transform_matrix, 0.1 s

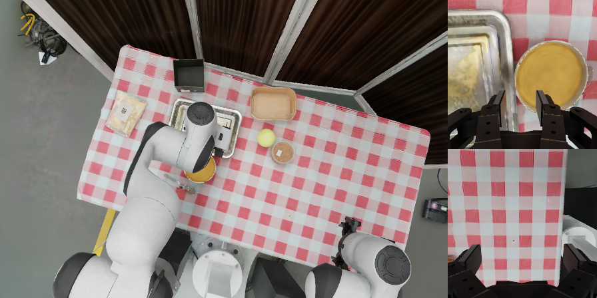R 325 -245 292, -1 -2 -100, -100 -2 1, 85. L 481 216 120, -17 0 -99, -98 -1 17, 32. Camera 379 113 1309, 10 3 -99, 29 -96 0
right matrix: 0.018 -1.000 -0.014 0.325 -1.000 -0.018 -0.018 -0.245 0.018 0.015 -1.000 0.292; gripper: 0.085
left matrix: 0.010 -0.985 -0.172 0.481 -1.000 -0.009 -0.002 0.216 0.000 0.172 -0.985 0.120; gripper: 0.032

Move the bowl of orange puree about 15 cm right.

left matrix: 0.027 -0.984 -0.174 0.490 -1.000 -0.026 -0.008 0.209 0.003 0.174 -0.985 0.115
